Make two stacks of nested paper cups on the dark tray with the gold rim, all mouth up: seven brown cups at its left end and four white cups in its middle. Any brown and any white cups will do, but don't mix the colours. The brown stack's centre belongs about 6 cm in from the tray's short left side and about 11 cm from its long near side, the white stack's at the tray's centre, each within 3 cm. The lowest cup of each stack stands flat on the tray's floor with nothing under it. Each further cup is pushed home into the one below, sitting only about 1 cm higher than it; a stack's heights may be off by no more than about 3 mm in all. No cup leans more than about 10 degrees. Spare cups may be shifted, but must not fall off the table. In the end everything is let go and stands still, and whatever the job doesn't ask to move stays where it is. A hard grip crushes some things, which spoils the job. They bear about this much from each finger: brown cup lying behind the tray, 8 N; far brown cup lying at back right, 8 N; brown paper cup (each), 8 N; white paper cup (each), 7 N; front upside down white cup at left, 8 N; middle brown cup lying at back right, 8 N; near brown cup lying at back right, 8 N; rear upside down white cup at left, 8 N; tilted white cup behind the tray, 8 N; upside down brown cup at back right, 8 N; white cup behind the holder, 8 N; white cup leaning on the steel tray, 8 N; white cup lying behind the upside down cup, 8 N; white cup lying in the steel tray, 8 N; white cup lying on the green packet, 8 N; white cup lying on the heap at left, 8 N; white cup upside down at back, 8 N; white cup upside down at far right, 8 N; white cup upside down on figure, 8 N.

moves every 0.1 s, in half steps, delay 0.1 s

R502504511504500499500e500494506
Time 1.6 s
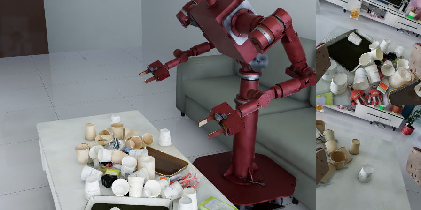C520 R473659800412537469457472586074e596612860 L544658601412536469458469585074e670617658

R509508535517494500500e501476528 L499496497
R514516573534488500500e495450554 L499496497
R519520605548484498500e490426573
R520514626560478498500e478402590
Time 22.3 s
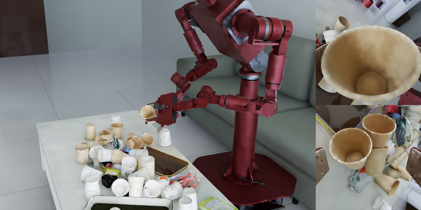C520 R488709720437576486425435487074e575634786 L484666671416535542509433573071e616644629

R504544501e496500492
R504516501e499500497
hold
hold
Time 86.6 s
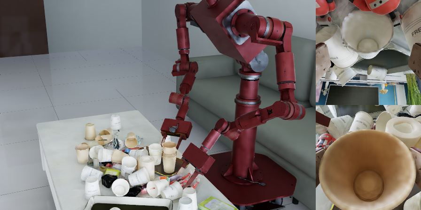C520 R510706660466553422409503541071e547637781 L524719607442576470550504413074e619631592

R500510500
R500504500498500499514
hold
hold
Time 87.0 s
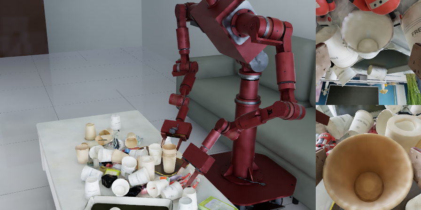C520 R510708660466552422409503541073e547636780 L524719607442576470550504413074e619631592

hold
hold
hold
R501500503
R502498505
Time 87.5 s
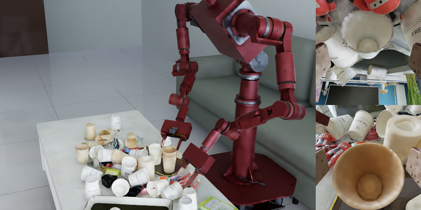C520 R510708660466552422409503541074e547637780 L524719607442576470550504413074e619631592

R502490507
R504482508
R505480510
R505478510
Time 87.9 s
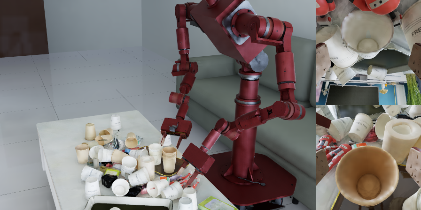C520 R511705661466552422409503541074e547638783 L524719607442576470550504413074e619631592

R504488506
hold
hold
hold
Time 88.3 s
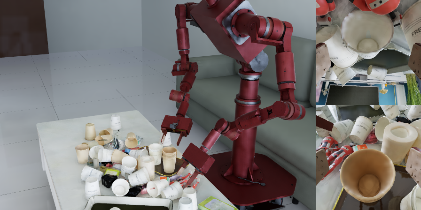C520 R511702662466552421409503541074e547639786 L524719607442576470550504413074e619631592

hold
R487498508503500503500e494502506
R449492528508496513500e467510526
R411482551515490524500e434514553
R394472568519484530500e407510568
R397464580523478532500e390502581
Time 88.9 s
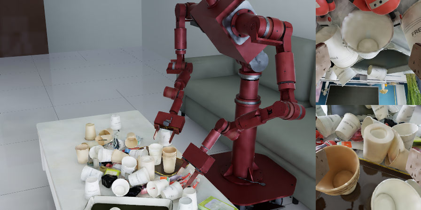C520 R498700670464554424407488536074e538640793 L524719607442576470550504413074e619631592

R418462585526476529500e389490583
R440464583525474524500e399480578
R460472570521478518500e419476564
R481484546514486509500e451482540
